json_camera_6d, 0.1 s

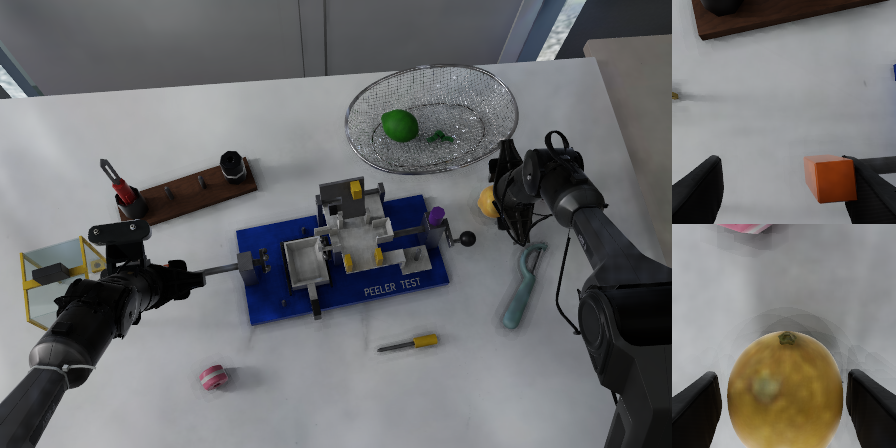R 277 -40 958, -2 15 99, 11 98 -15, 68. L -264 78 834, -6 -6 100, 99 -11 5, 66. Camera 893, 0 -41 -91
{"right": {"position": [0.277, -0.040, 0.958], "rotation": [0.994, -0.102, 0.040, 0.107, 0.983, -0.150], "gripper": 0.068}, "left": {"position": [-0.264, 0.078, 0.834], "rotation": [-0.107, -0.992, -0.071, 0.993, -0.111, 0.049], "gripper": 0.066}}

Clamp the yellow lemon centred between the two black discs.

{"right": {"position": [0.277, -0.040, 0.958], "rotation": [0.994, -0.102, 0.040, 0.107, 0.983, -0.150], "gripper": 0.057}, "left": {"position": [-0.264, 0.078, 0.834], "rotation": [-0.108, -0.992, -0.071, 0.993, -0.111, 0.049], "gripper": 0.065}}
